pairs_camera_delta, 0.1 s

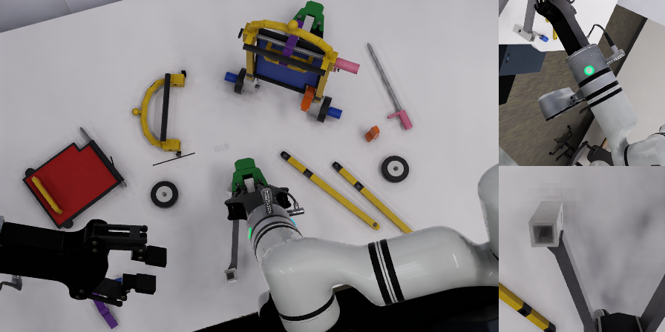R 4 38 902, -15 -26 95, -97 21 -10, 14. L -102 101 604, 93 20 30, 35 -73 -59, 37. Camera 978, 0 -26 -97

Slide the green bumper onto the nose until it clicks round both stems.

R: position x=-4 y=+1 z=+18 rotation rx=+1.2 ry=+1.7 rz=-3.2 grip=-14 | L: position x=+1 y=+0 z=+0 rotation rx=+0.0 ry=+0.1 rz=+0.1 grip=-1
